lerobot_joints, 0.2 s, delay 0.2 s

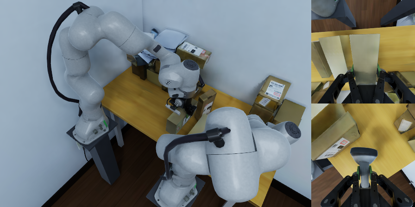R joints 26 -31 -76 -160 -25 146 -79, 308 -504 120, 16 24 -96, 82 -58 -1, 32. L joints -10 3 -49 -133 4 134 121, 268 -122 178, 0 3 -100, 2 100 3, 67. Camera -408 -445 1113, 52 39 -76, 60 -80 0
{"right_j1.pos": 26.3, "right_j2.pos": -30.7, "right_j3.pos": -76.1, "right_j4.pos": -160.0, "right_j5.pos": -25.1, "right_j6.pos": 145.6, "right_j7.pos": -79.4, "right_grip.pos": 36, "left_j1.pos": -9.5, "left_j2.pos": 3.2, "left_j3.pos": -48.7, "left_j4.pos": -133.5, "left_j5.pos": 4.5, "left_j6.pos": 134.4, "left_j7.pos": 120.7, "left_grip.pos": 76}

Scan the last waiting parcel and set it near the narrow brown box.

{"right_j1.pos": 54.2, "right_j2.pos": -21.6, "right_j3.pos": -104.4, "right_j4.pos": -160.5, "right_j5.pos": -25.0, "right_j6.pos": 161.7, "right_j7.pos": -77.4, "right_grip.pos": 0, "left_j1.pos": -11.0, "left_j2.pos": 10.8, "left_j3.pos": -46.9, "left_j4.pos": -135.8, "left_j5.pos": 14.1, "left_j6.pos": 142.4, "left_j7.pos": 111.9, "left_grip.pos": 31}
